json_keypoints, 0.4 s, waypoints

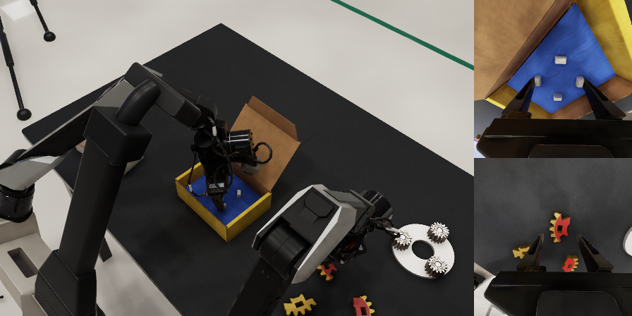R 377 -304 51, 10 18 -98, 87 -49 0, 64. L 340 -4 44, 13 -12 -98, -71 -71 -1, 85. Camera -106 -516 964, 45 47 -76, 72 -69 0
{"right": {"points": [364.6, -325.8, 168.2, 340.0, -283.7, 50.8, 413.4, -324.5, 50.8]}, "left": {"points": [324.3, 10.3, 162.3, 302.8, -41.5, 43.9, 377.3, 32.8, 44.6]}}

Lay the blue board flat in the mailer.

{"right": {"points": [364.6, -326.1, 168.2, 340.0, -283.7, 50.9, 413.5, -324.5, 50.9]}, "left": {"points": [325.2, 11.6, 148.4, 312.6, -30.8, 30.1, 368.3, 25.4, 30.5]}}
